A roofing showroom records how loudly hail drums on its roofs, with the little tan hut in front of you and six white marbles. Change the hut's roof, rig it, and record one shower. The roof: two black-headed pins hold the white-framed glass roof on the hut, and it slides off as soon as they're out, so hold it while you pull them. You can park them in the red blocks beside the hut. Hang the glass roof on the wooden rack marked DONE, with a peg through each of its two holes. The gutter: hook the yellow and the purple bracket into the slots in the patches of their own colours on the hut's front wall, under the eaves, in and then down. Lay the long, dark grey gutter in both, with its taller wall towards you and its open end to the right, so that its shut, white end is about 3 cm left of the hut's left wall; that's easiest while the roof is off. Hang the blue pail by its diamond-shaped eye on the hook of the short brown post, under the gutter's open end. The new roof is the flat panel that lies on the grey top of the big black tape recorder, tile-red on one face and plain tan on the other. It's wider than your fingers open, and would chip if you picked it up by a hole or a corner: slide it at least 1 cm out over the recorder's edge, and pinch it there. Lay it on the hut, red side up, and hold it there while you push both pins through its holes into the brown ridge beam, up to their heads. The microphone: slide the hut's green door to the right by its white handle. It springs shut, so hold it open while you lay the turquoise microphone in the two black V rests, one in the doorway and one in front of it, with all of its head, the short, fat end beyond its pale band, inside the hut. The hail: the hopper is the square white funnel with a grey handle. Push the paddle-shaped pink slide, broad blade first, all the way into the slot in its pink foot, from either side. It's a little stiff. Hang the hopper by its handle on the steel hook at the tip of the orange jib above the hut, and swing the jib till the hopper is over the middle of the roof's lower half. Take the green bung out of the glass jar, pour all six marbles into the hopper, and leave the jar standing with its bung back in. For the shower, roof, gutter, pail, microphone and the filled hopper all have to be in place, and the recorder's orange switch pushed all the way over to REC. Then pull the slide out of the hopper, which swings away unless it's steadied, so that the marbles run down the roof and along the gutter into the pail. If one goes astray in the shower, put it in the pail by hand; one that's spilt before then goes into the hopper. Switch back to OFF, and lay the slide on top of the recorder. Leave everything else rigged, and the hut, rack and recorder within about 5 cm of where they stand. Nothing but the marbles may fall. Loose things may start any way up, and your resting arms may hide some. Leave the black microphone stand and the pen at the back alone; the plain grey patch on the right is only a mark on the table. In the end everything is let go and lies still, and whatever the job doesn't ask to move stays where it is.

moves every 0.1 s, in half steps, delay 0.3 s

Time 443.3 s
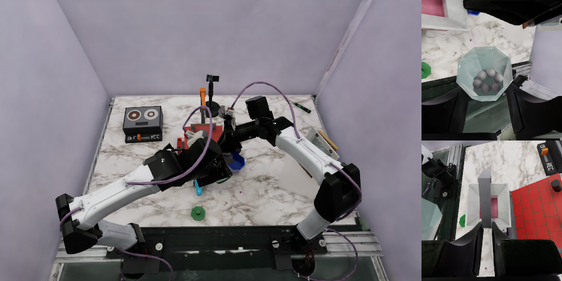C557 R508675359407536490497520598012 L515672331547572550581441509054

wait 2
L499504496488508492490
L499506490474514483490
L490506498466512477490
L489500499462512472490
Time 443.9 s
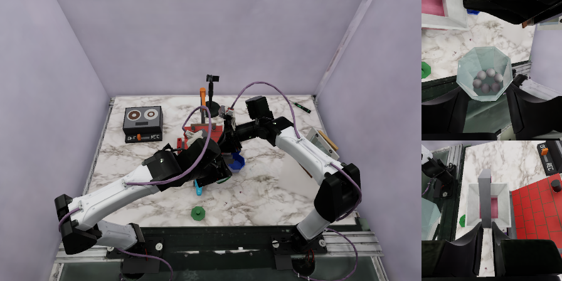C557 R508675359407536490497520598012 L515672331548572550580441509054

L493490501464510471490
L497484503466510471490
L504484499468508472490
L506488498469508474490
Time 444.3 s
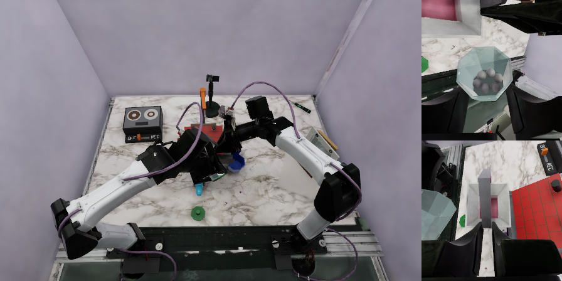C557 R508675359407536490497520598012 L511674334554574539575436518054

L509496498469506477490
L510502499466506479490
L510504499467504481490
L513504499469504482490
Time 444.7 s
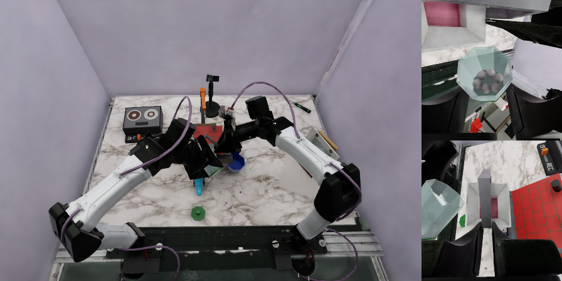C557 R508675359407536490497520598012 L508671336563572530567430526054

L510502496471504483490
L512498495474504486490
L512498495474502486490
L512498495475502487490
